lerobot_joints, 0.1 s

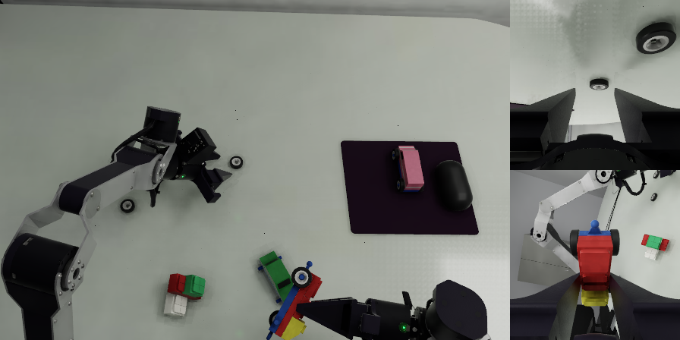R joints 25 56 11 36 -55 -112, 160 -52 212, 14 99 -8, 25 -12 -96, 31. L joints -13 124 76 -7 29 34, 468 99 33, 38 -58 -72, 83 56 -1, 46. Camera 23 16 885, 46 2 -89, 5 -100 1
{"right_j1.pos": 25.5, "right_j2.pos": 56.1, "right_j3.pos": 11.3, "right_j4.pos": 36.4, "right_j5.pos": -55.3, "right_j6.pos": -112.4, "right_grip.pos": 35, "left_j1.pos": -12.8, "left_j2.pos": 124.1, "left_j3.pos": 75.7, "left_j4.pos": -6.9, "left_j5.pos": 28.6, "left_j6.pos": 34.3, "left_grip.pos": 53}

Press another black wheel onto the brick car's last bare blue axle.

{"right_j1.pos": 25.5, "right_j2.pos": 56.1, "right_j3.pos": 11.3, "right_j4.pos": 36.4, "right_j5.pos": -55.3, "right_j6.pos": -112.4, "right_grip.pos": 19, "left_j1.pos": -12.8, "left_j2.pos": 124.0, "left_j3.pos": 75.9, "left_j4.pos": -6.1, "left_j5.pos": 28.7, "left_j6.pos": 33.9, "left_grip.pos": 53}
